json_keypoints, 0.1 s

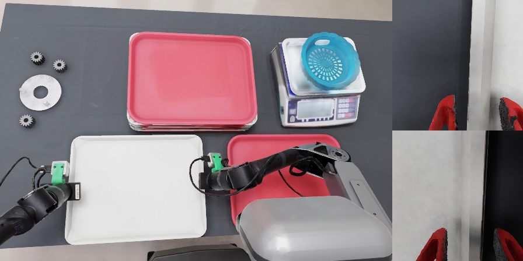R 266 48 47, 7 27 -96, -2 -96 -28, 24. L 278 484 46, 28 0 -96, -2 -100 0, 24. Camera 183 206 1010, 27 -14 -95, -7 -99 13
{"right": {"points": [258.2, 15.3, 161.7, 267.0, 69.4, 52.7, 266.0, 26.8, 40.5]}, "left": {"points": [245.3, 484.4, 161.7, 278.1, 461.9, 46.4, 278.8, 505.8, 46.4]}}

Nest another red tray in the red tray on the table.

{"right": {"points": [267.2, 11.0, 174.3, 276.6, 65.1, 65.3, 275.5, 21.6, 53.0]}, "left": {"points": [253.5, 481.8, 172.7, 286.0, 458.3, 57.4, 286.8, 502.8, 57.2]}}
